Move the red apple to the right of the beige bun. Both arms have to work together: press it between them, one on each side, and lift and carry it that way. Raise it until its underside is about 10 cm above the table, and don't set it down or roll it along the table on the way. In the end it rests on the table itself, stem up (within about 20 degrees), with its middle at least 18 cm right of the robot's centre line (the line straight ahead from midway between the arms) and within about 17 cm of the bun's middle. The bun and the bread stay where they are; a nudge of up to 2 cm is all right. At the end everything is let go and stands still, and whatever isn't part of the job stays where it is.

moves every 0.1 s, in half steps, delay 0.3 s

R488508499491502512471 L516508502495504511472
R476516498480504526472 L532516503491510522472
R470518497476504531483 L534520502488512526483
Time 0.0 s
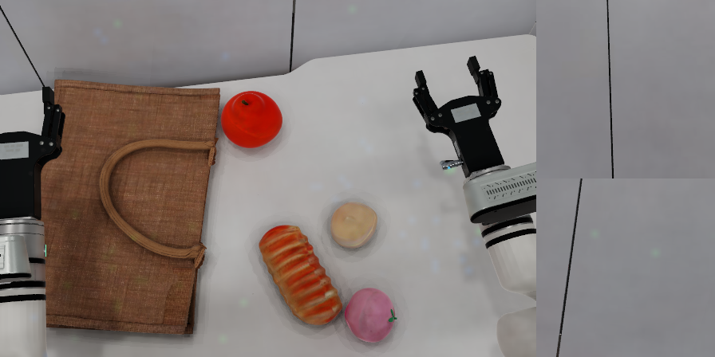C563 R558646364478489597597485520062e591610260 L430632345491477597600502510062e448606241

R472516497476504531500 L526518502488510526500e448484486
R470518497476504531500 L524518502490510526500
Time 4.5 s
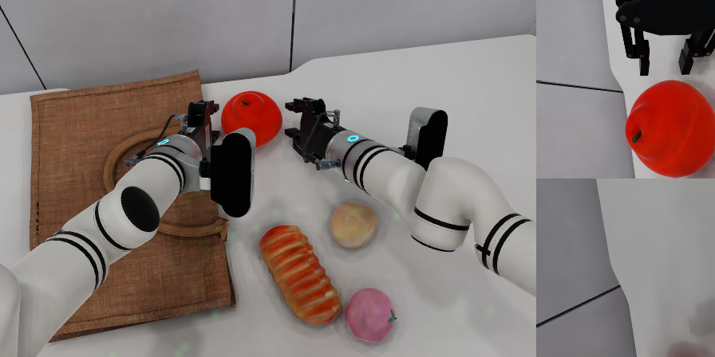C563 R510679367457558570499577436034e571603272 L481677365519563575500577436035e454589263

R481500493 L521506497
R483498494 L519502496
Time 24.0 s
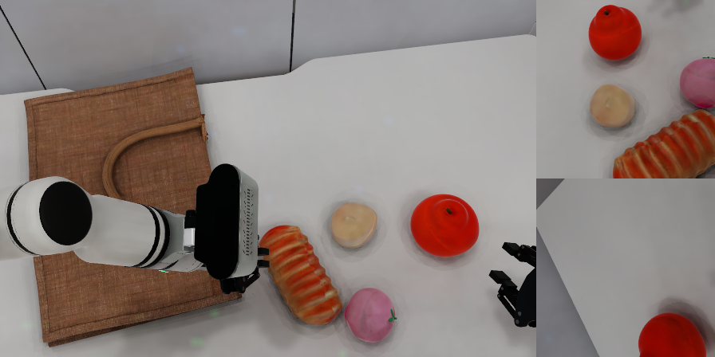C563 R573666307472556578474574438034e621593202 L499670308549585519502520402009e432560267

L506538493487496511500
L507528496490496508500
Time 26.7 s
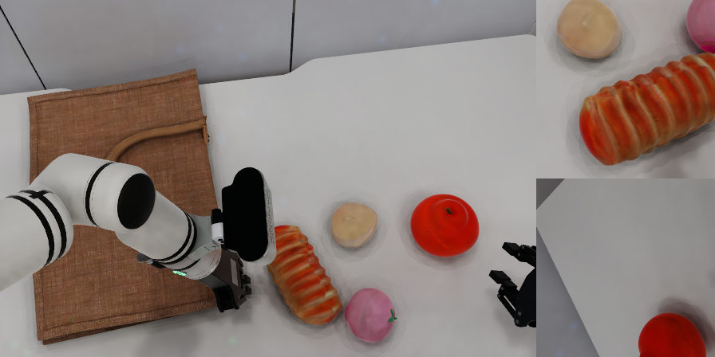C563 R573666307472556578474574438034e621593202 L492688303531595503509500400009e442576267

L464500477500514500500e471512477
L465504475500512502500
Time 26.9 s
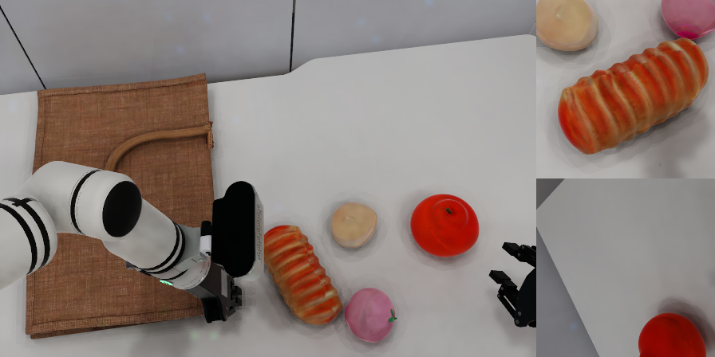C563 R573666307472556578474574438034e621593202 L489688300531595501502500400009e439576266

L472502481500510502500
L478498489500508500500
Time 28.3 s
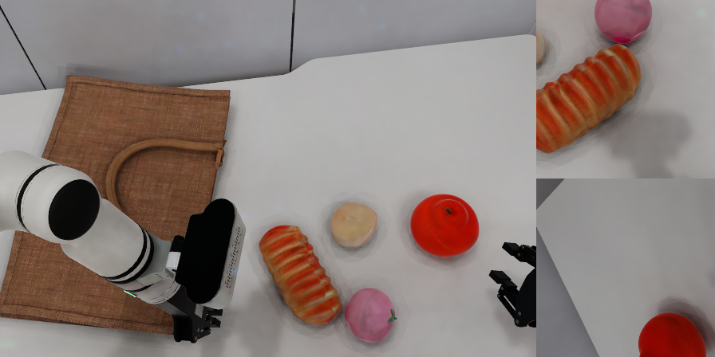C563 R573666307472556578474574438034e621593202 L485675292531595495486499401009e428569262

hold
hold
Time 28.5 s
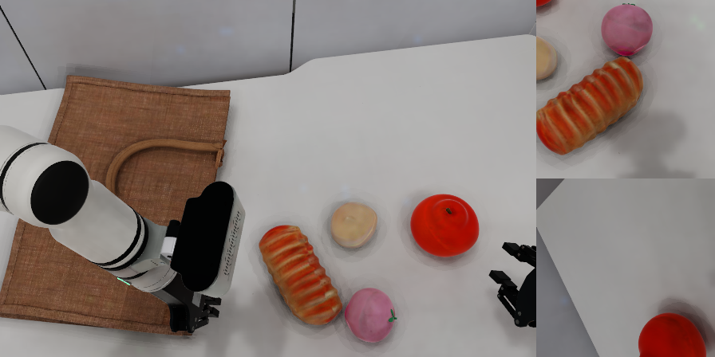C563 R573666307472556578474574438034e621593202 L484670293531595496486500401009e427565262

hold
hold
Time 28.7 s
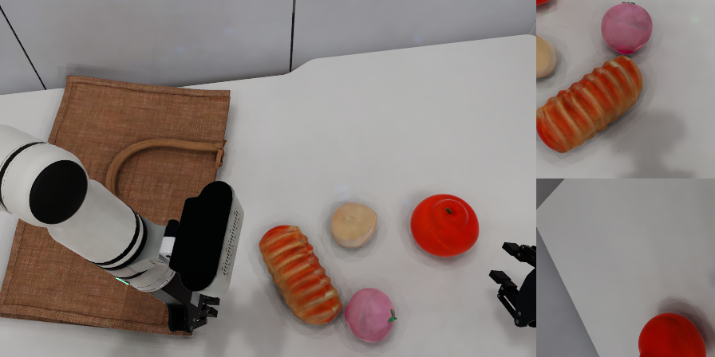C563 R573666307472556578474574438034e621593202 L484670293531595496486500401009e427565262

hold
hold
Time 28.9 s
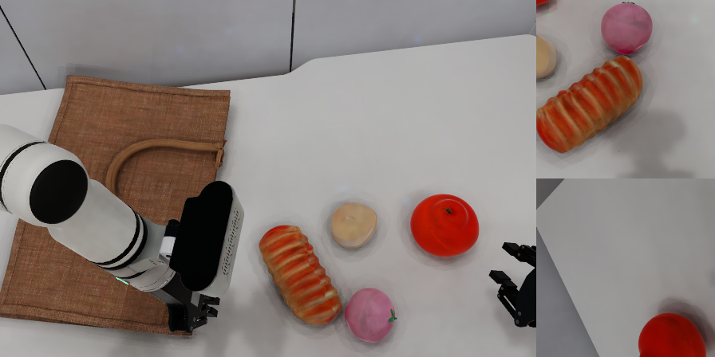C563 R573666307472556578474574438034e621593202 L484670293531595496486500401009e427565262

hold
hold
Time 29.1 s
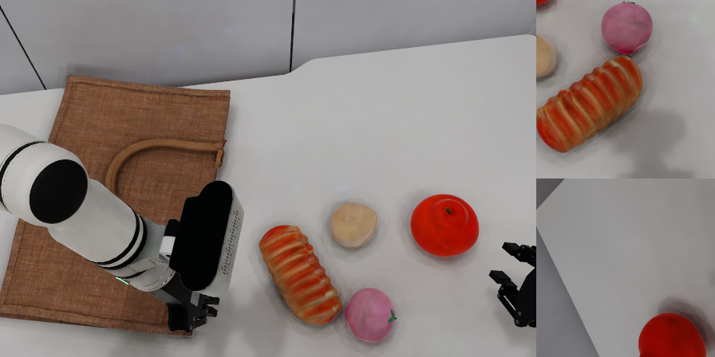C563 R573666307472556578474574438034e621593202 L484670293531595496486500401009e427565262

hold
hold
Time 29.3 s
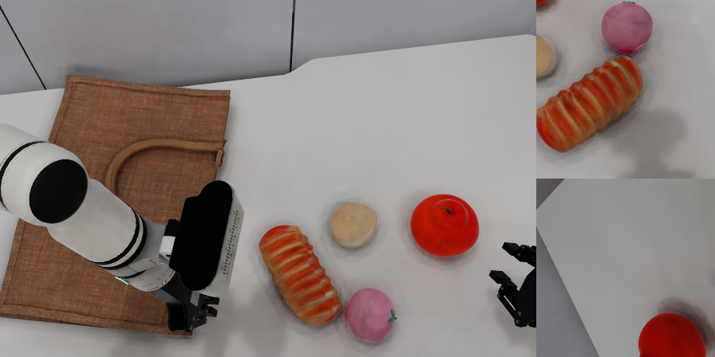C563 R573666307472556578474574438034e621593202 L484670293531595496486500401009e427565262

hold
hold
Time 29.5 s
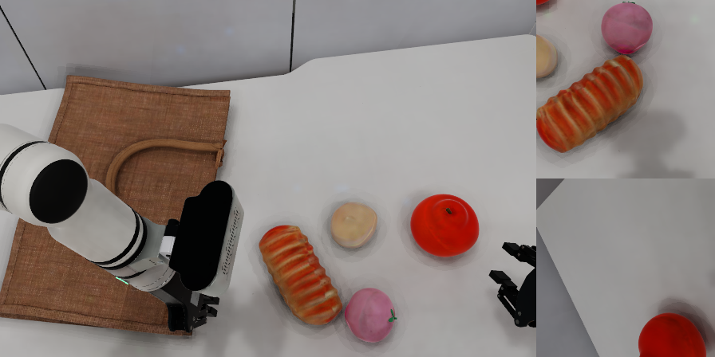C563 R573666307472556578474574438034e621593202 L484670293531595496486500401009e427565262

done
